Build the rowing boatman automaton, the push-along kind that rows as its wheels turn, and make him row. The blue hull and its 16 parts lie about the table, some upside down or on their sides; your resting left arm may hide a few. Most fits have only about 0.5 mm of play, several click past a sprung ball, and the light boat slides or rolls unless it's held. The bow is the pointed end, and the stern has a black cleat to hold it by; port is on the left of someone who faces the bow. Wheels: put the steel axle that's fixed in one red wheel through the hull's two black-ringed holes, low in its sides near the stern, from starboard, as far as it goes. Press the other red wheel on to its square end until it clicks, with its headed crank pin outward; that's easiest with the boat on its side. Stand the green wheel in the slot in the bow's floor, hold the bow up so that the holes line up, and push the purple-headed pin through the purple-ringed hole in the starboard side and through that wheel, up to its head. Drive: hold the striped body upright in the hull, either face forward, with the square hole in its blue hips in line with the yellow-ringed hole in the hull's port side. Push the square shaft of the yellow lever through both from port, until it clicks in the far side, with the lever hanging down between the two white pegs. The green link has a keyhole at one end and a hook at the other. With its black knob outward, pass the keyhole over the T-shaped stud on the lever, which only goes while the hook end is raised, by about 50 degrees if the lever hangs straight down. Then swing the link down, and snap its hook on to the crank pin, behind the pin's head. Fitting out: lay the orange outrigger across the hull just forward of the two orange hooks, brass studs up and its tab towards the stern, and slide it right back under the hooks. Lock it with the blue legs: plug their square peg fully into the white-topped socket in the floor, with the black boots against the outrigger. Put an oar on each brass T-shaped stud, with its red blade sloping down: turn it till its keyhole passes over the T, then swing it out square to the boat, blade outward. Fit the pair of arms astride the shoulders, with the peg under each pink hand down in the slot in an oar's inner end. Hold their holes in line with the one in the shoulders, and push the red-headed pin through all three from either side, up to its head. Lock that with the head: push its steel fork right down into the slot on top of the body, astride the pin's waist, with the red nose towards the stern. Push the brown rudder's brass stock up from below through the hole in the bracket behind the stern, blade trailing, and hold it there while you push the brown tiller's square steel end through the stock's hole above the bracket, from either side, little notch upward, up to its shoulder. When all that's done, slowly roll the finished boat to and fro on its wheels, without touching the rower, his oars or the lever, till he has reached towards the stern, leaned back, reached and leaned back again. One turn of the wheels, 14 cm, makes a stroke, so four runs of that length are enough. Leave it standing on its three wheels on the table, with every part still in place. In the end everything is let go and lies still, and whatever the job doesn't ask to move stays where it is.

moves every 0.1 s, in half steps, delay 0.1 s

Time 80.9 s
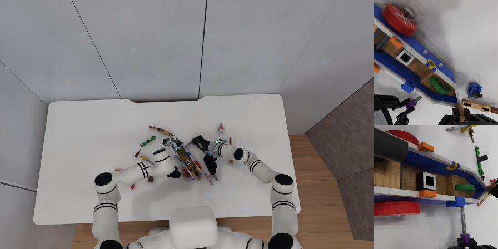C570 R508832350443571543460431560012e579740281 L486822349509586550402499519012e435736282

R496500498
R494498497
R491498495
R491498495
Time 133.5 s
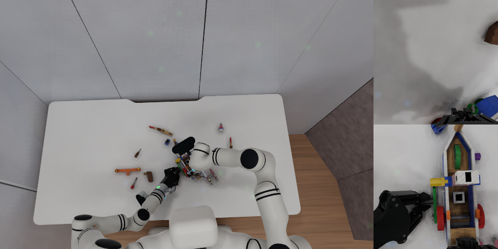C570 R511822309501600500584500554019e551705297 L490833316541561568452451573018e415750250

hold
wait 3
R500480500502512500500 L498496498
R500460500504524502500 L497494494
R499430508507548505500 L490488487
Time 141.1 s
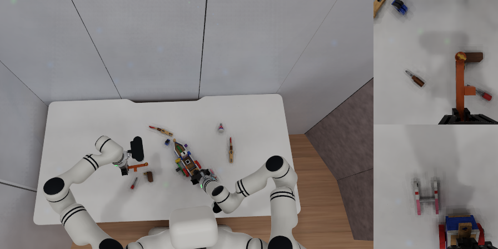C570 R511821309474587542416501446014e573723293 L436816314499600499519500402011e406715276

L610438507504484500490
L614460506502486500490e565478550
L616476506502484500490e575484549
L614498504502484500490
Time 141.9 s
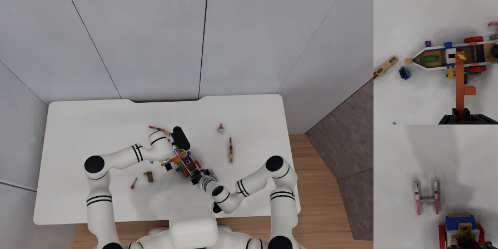C570 R511821309474587542416501446014e573723293 L480809317498600503548503412011e435714291

L583562498500488500490
L549548498502492500490
L525534495
L506520499
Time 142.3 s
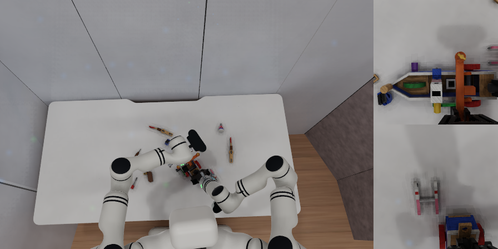C570 R511821309474587542416501446014e573723293 L494820317498600503554504416011e450721291

L502512498
L502504498
hold
hold
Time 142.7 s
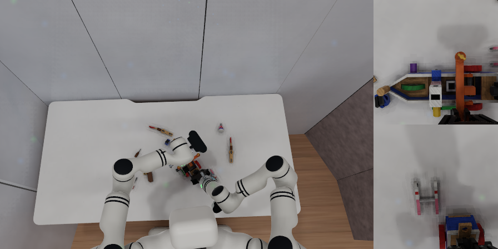C570 R511821309474587542416501446014e573723293 L495822317498600503555504416011e451722291

hold
L500500500498500504490
L498500500497502506490
L502504498
L502510498
L500510500
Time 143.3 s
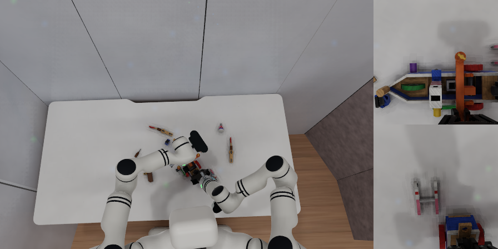C570 R511821309474587542416501446014e573723293 L494822317496600503554504416011e454722290

L500508500
L498506500
L498506500
L498508500
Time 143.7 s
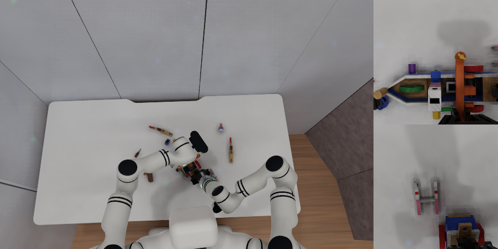C570 R511821309474587542416501446014e573723293 L495824317496600502554504416011e454723290

L498510500
L500500500
L500500500
hold
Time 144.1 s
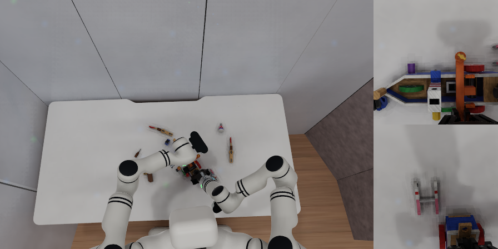C570 R511821309474587542416501446014e573723293 L495825317496600502554504416011e455724290

hold
hold
L498502502
L498502502502498502490
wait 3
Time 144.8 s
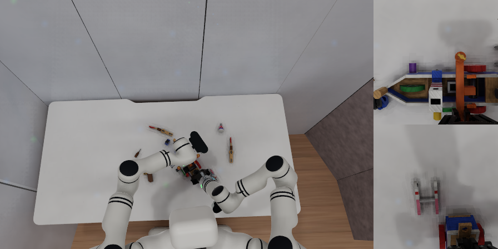C570 R511821309474587542416501446014e573723293 L494825317495600503555505416011e455724290

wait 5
L500500498
L503500494
L505500495
L503500494
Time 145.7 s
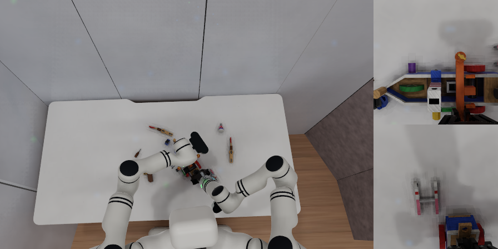C570 R511821309474587542416501446014e573723293 L495825317495600503555506416011e455724290

L503500494
L505500493
L505500493
L505500491
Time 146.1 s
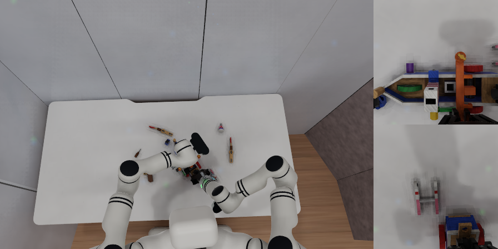C570 R511821309474587542416501446014e573723293 L495825316494600504555506416011e455724290

L507500489
L507500489
L510500487
L512500483
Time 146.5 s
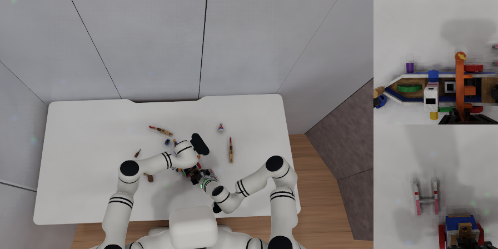C570 R511821309474587542416501446014e573723293 L495825316494600504555507417011e455724290

L512500483
L500500500500500500490
hold
hold
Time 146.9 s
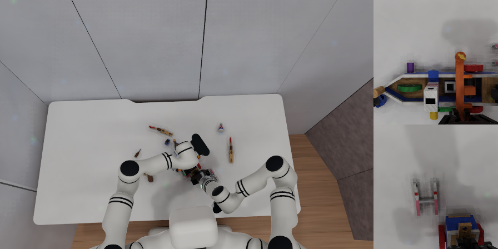C570 R511821309474587542416501446014e573723293 L495825316493600505555508417011e455724290

L502500496
L502500496
L500500500
L498500504
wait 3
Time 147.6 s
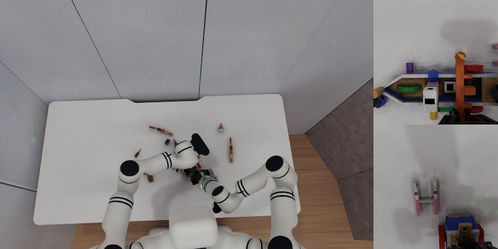C570 R510821309474587542416501446014e573723293 L495825316493600504555507417011e455724290

hold
L502500498498500498490
L504500497498500496490
L505500495
L502500496
L502500496
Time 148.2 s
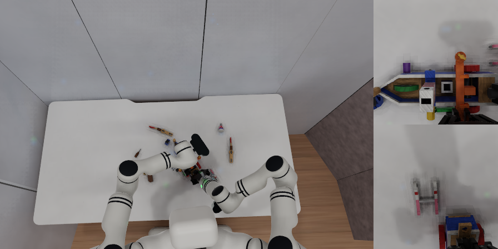C570 R511821309474587542416501446014e573723293 L496825315495600503555505416011e454724290

L502500496
L503500494
L503500494
L505500493
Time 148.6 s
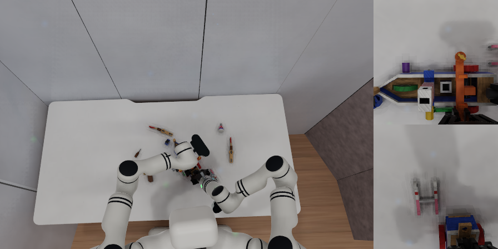C570 R511821309474587542416501446014e573723293 L496825314495600504555506417011e454724290

L507500489
L507500491
L500500500
L500500500500500500490
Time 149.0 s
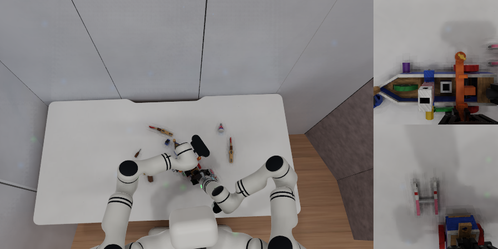C570 R510821309474587542416501446014e573723293 L496825314495600504555507417011e454724290

hold
hold
L502500498500500500514
L502500498500500500512
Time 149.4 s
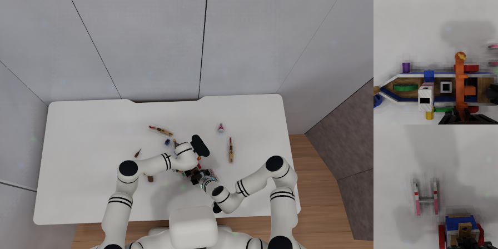C570 R510821309474587542416501446014e573723293 L496825314495600504555506417012e454724290

L500500498500500500509
hold
hold
hold
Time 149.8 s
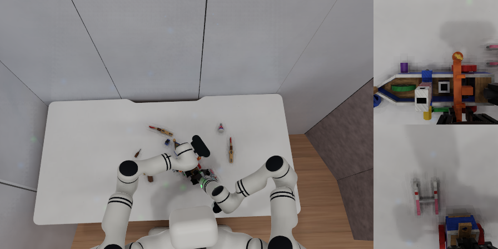C570 R511821309474587542416501446014e573723293 L496825314495600504555506417022e454724290

hold
L500496502
L500492502
L500480500
L502470500
L504466502
L502464502
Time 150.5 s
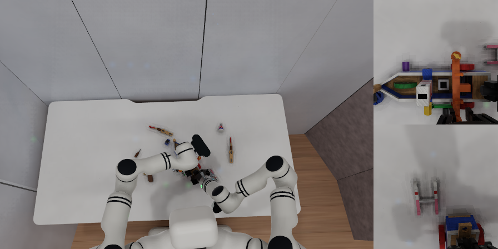C570 R511821309474587542416501446014e573723293 L496820313495600504555506417022e452721291

L493470507506496497500
L484478516511492491500
L458500535524482481500
L435518553536472472500
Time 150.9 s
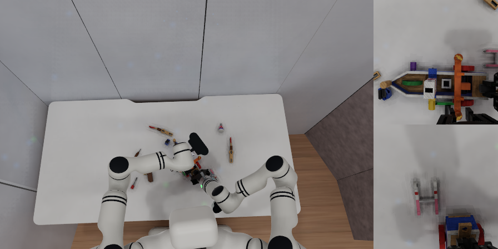C570 R511821309474587542416501446014e573723293 L495816316500599511560509421022e445720290

L417532555537470464500
L415534556537470458500
L413536550533470460500
L418538545529472459500
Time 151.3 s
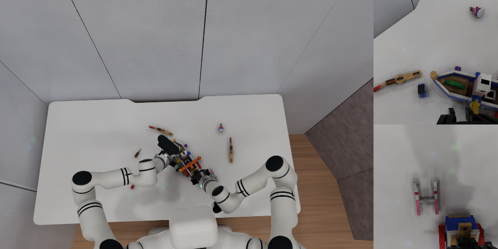C570 R511821309474587542416501446014e573723293 L481821330521589540578510439022e418728279

L440528531520480468500
L452522516510486481500
L483508510505494491500
L494504501
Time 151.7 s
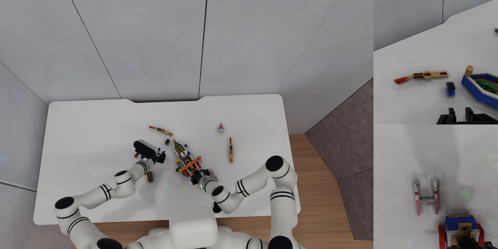C570 R511821309474587542416501446014e573723293 L470825336531578555586501450022e406736262

hold
hold
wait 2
L505502507500500500506
L509504513500500500506
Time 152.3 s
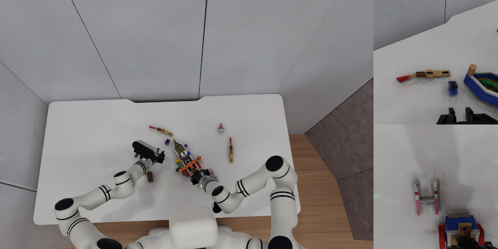C570 R511821309474587542416501446014e573723293 L470826336531577555587500450023e406737262

L517506526
L524510537
L524514537
L520516531
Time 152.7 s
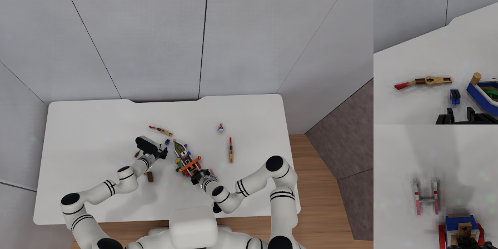C570 R511821309474587542416501446014e573723293 L473827342531577555587500451027e411737266

L515520522
L514520518
L510520513
L510520513
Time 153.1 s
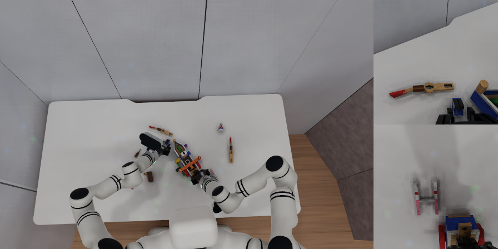C570 R511821309474587542416501446014e573723293 L476832347531577555587500450027e416739270

L507514509
L505508507
L502504504
Le503508494
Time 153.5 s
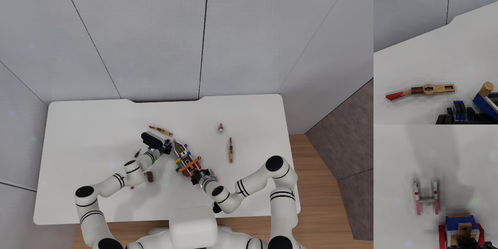C570 R511821309474587542416501446014e573723293 L477834348531577555587500450027e419740271

Le501508494
hold
hold
hold
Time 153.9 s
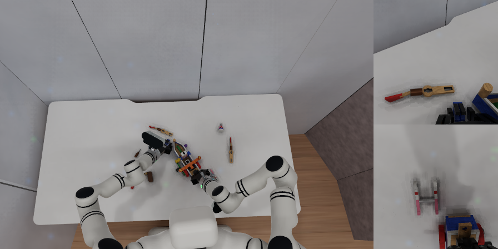C570 R511821309474587542416501446014e573723293 L478834348532577555586500450027e419740271

hold
hold
L500500500500498500474
L500500500500498500473
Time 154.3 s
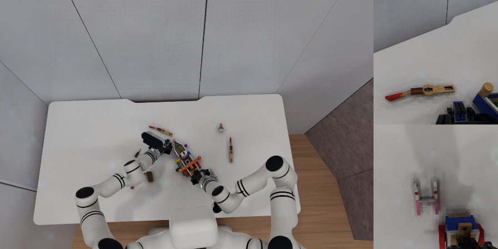C570 R511821309474587542416501446014e573723293 L477834348531577555587501451015e419741270

L502500498500500500486
L502500500500500500487
L502500500500500500487
L502500500500500500487
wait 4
R500500500500500500514
R500500500500500500512
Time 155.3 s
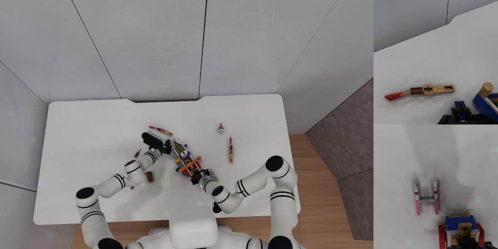C570 R511821309474587542416501446015e573723293 L478834348531577555587500451015e420741270

R500500500500500500509
R498500498
R498500500
R498500498
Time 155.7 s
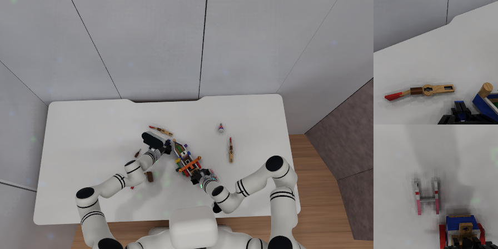C570 R511821309474587542416502446024e573723293 L478834348531577555587500451015e419741270

R500496496 L498494500
R503492494 L498490500
R505482493 L498472496502502502490
R509472491 L499458490502504504490
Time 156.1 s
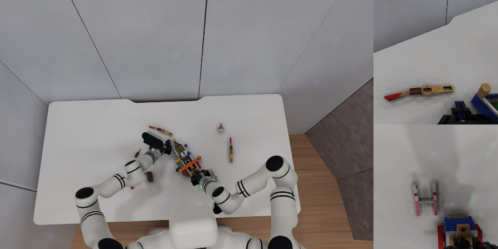C570 R511820308474587542416501445024e574723293 L478832348531578555587501450015e418740270

R509468495499502506500 L511430459510526521490
R508468501498504514500 L518410430517544540490
R510470519498506532500 L531400409521562557490e480466514
R508470531497508546500 L536400402522572567490e511460542
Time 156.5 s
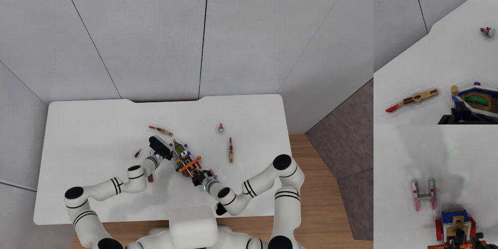C570 R511814307466585541416493446024e581720292 L481818337526580555571523433015e414734272

R521474547492510551500 L541410408516572564490
R520478553487508555500 L540422422514574564490
R528482556484508548500 L537440442509570561490
R524484549479508544500 L542454451503566559490e609448561
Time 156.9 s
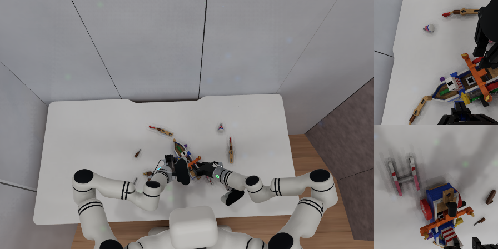C570 R510807316437568538424457451024e603720280 L487802319514584552510551415015e423724284

R516480552472506535500 L540474471498562554490e603454545
R512478554466504528500 L541490481490556549490
R504464567464504516500 L532508504487548545490
R502460569459504505500 L532522516483546540490
